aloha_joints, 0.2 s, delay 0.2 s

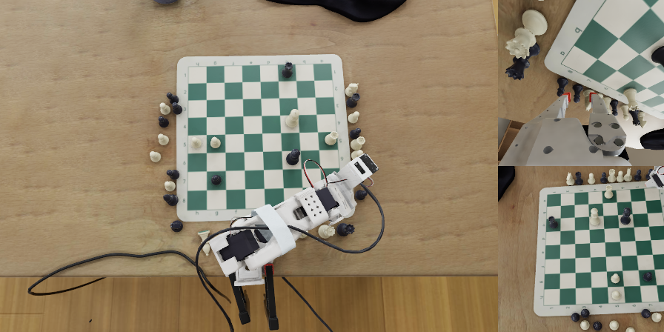R joints 66 -30 51 41 -260, 85 -179 60, 19 -43 -88, 86 51 -6, 23. Camera 1 0 715, 20 -2 -98, -7 -100 1
[1.154, -0.519, 0.887, 0.718, -4.531, 0.20]

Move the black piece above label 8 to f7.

[1.183, -0.407, 0.772, 0.743, -4.532, 0.21]
